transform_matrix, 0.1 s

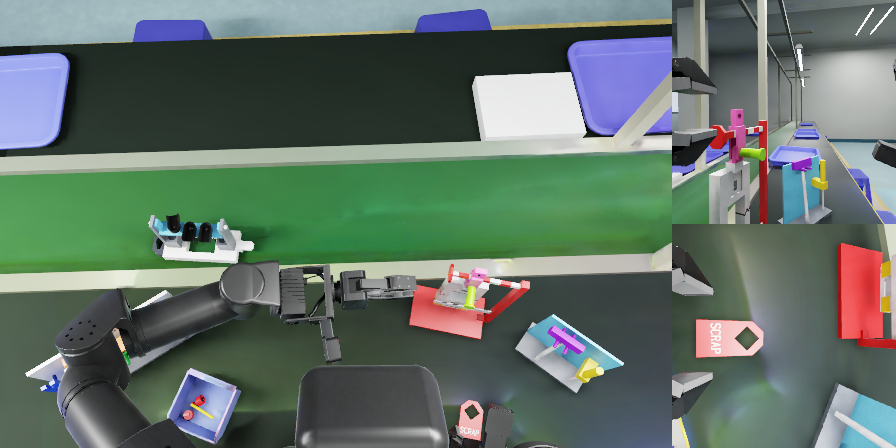R 88 -245 71, 44 -10 -90, -21 -98 0, 71. L 339 -89 317, 8 -100 0, 1 0 -100, 33. Camera 76 23 1252, 38 2 -92, 1 -100 -2
right matrix: 0.876 -0.209 0.436 0.088 -0.185 -0.978 -0.096 -0.245 0.446 0.003 -0.895 0.071; gripper: 0.071
left matrix: -0.997 0.008 0.082 0.339 -0.082 0.002 -0.997 -0.089 -0.008 -1.000 -0.002 0.317; gripper: 0.033

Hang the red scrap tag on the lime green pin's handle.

right matrix: 0.911 -0.208 0.355 0.087 -0.195 -0.978 -0.074 -0.247 0.363 -0.001 -0.932 0.066; gripper: 0.070
left matrix: -0.997 0.008 0.082 0.339 -0.082 0.002 -0.997 -0.089 -0.008 -1.000 -0.002 0.318; gripper: 0.034
